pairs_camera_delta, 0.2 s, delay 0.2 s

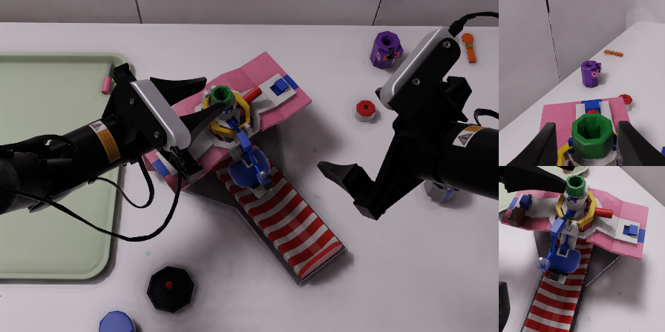R 117 -33 673, -55 -19 81, 62 -75 24, 98. L -52 -83 785, 79 -43 44, 58 77 -27, 34. Camera 864, -1 -43 -90

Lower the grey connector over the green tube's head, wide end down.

R: position x=+0 y=+0 z=+0 rotation rx=+0.0 ry=+0.1 rz=+0.0 grip=+1 | L: position x=+0 y=+2 z=-4 rotation rx=-0.2 ry=+0.3 rz=+0.1 grip=-1
